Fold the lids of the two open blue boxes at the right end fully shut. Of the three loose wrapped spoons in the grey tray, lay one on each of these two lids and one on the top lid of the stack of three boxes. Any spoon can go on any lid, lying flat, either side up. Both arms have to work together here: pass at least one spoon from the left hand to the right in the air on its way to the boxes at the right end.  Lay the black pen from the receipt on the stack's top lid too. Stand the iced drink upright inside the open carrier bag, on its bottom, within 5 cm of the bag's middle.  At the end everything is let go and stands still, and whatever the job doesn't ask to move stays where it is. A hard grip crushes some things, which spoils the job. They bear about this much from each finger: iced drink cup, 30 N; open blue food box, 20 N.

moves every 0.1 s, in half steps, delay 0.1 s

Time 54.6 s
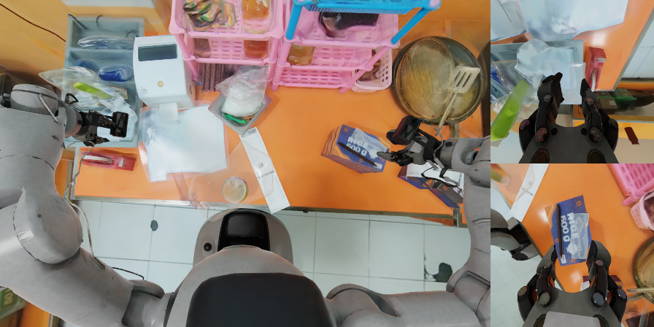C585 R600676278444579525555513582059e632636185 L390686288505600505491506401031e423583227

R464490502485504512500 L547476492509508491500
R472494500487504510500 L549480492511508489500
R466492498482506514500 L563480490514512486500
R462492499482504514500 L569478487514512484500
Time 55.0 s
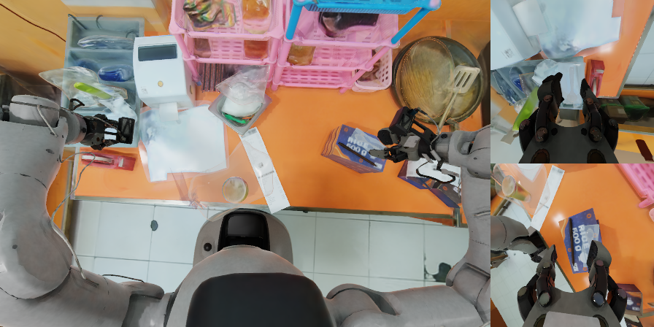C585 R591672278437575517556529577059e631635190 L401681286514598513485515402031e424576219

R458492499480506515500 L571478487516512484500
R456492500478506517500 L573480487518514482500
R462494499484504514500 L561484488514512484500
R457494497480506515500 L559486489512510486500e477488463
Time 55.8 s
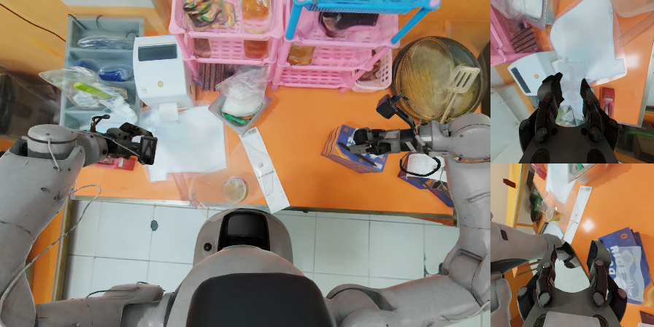C585 R573666277420560504551563558059e629634198 L426674282537588529475540412031e420568204

R439488500472510522500 L571484489516512484500
R439488498472508522500e494494517 L571484487514512484500e470500471
R439488498472508522500e494496515 L571482485514512484500e467504474
R441488497472508522500 L573480487516514482500
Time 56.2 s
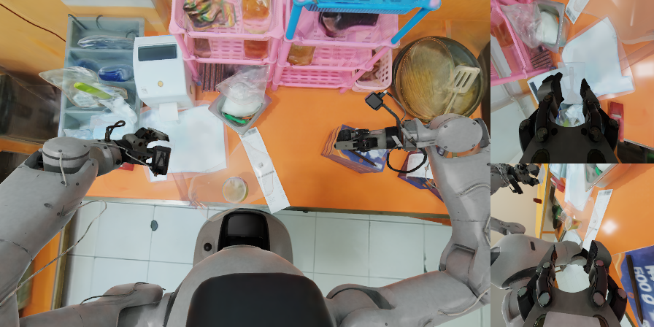C585 R559662277410544499541583538059e627634202 L442670279550579535472553420031e416568199

R441488497473508524500 L571484485514514484500
R441490495472508522500 L571484485514512486500
R439490496472508522500 L571484487514512484500
R439488496472508522500 L571484485514514484500e469514498
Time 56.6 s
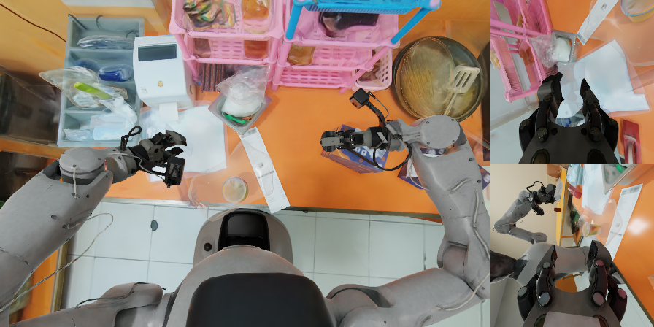C585 R549658277405530498529594520059e627635203 L454667277561570538472564428031e412568196

R439490496470508522500 L569486485514514484500e468516502
R439490496470508522500 L573484485514512484500
R439492496472506522500 L571486485514512484500
R441490495472506522500 L570486483514514484500
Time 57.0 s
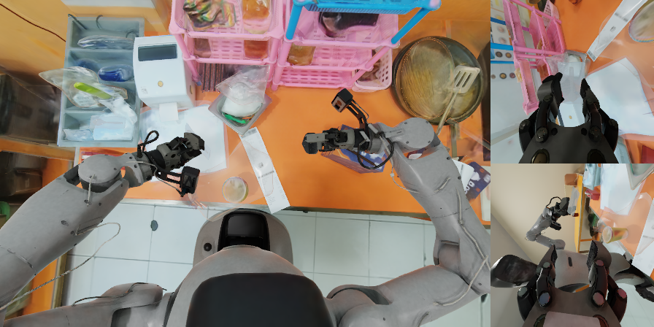C585 R535654277401510501510599497059e626637205 L470663275573556540474576441031e407571197

R439490496470508522500 L568488483512514484500
R463498495483504512500 L570486483512514484500e479522527
R487506494 L570486483514512486500e482524531
L570484483514512484500
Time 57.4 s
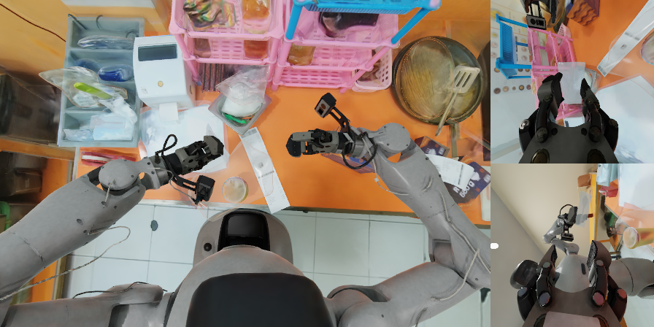C585 R526652276400499504498598482059e625639207 L484659273582543538478585452031e405574202

L570488483512514484500
L568488483512514486500
L568488483514514486500
L569488485514514486500
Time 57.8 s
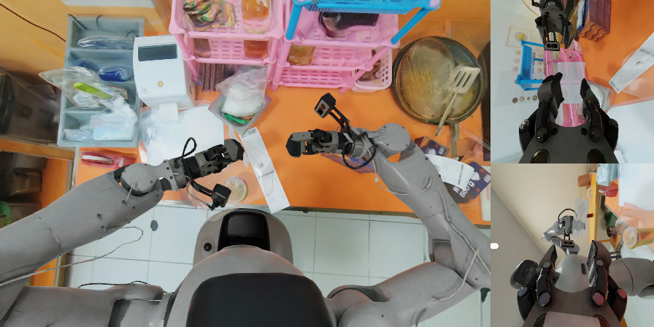C585 R526652276400499504498598482059e625639207 L499656270589529535484592464031e405578210

L569490485512512486500
L541494491507508491500e504520532
L537496489505508493500e500522528
L542488495509506491500
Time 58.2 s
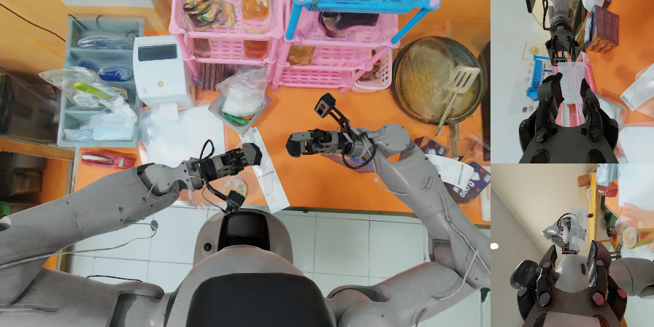C585 R526652276400499504498598482059e625639207 L510654267594519530489596473031e409582218

L543492491509508491500
L524498495505506495500
L520498496503504496500e494520517
L522494495505504495500e490524517
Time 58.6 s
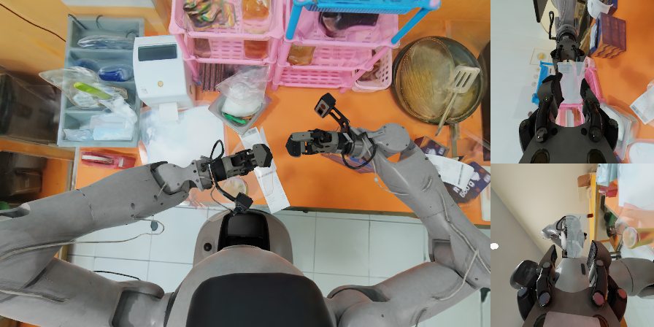C585 R526652276400499504498598482059e625639207 L516652266596513527493597478031e411584223

L522494497503504494500
L518494498503502496500
L516498498502502498500
L514498496502504498500e489520511
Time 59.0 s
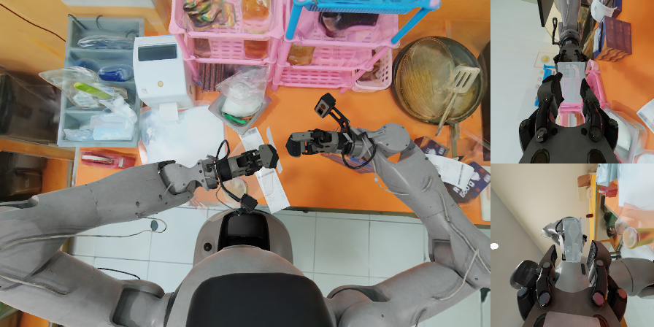C585 R526652276400499504498598482059e625639207 L520651266596509525496598481031e411588226

L512496499504504498500e485524512
L512494500
L512496499501500496500
L508498497
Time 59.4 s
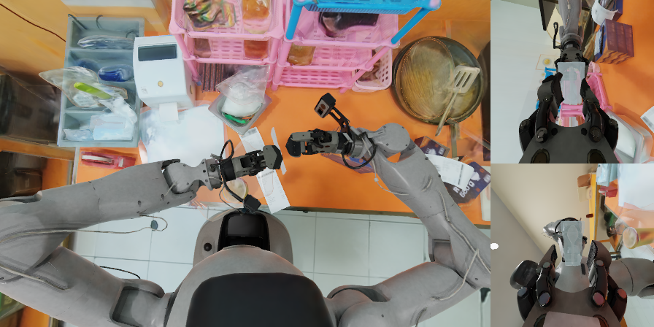C585 R526652276400499504498598482059e625639207 L522650265597507523497599483031e410590228

Le490510503
Le490510501
hold
hold
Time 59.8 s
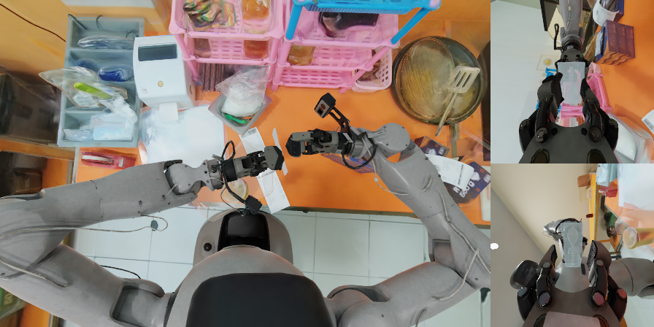C585 R526652276400499504498598482059e625639207 L523651265597506523498599483031e409592229

hold
R476498501
R452498502
R453496496
R467496496 Le484514500
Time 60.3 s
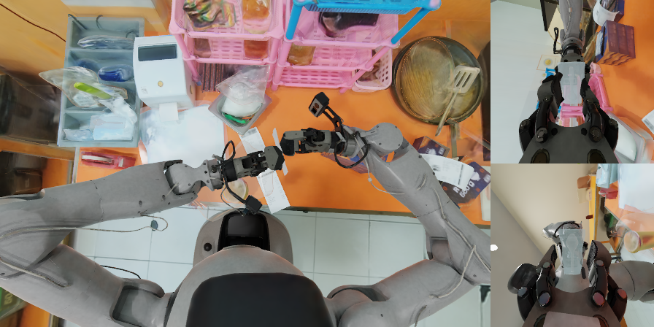C585 R521652277400499504499598482059e624639209 L523650265597506523498599483031e409592229

R484496498500498500494 Le484514500
R494498497500498500494
R500498498500498500488
R500498500500500500488
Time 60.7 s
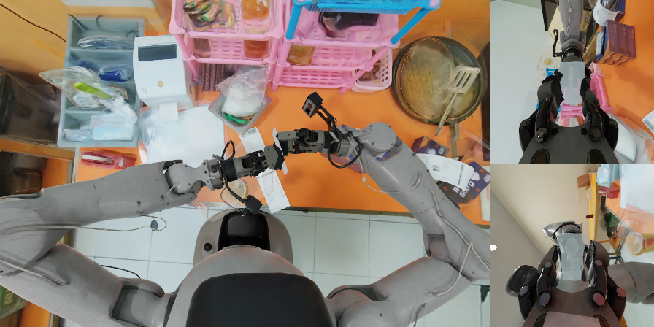C585 R518652277400499504499598482053e623639211 L523650265597505524499599483031e407593229

R500498498500500500488
R500498498500500500488
R500498500500500500488
R500498500500500500488
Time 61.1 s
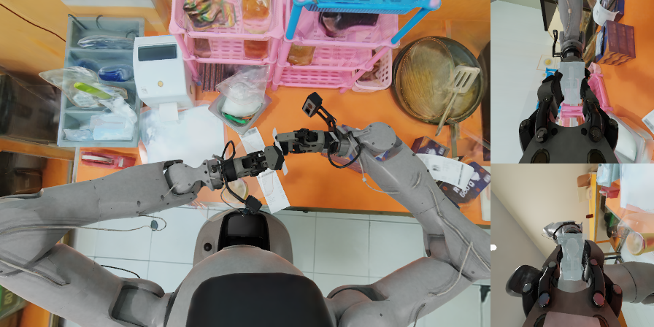C585 R517652277400499504499598482036e623639211 L523650265597506523498599483031e407593229

R500498500500500500488
R500498500500500500494
R500498500500500500494
R500500500500500500494 L500500500500500500525
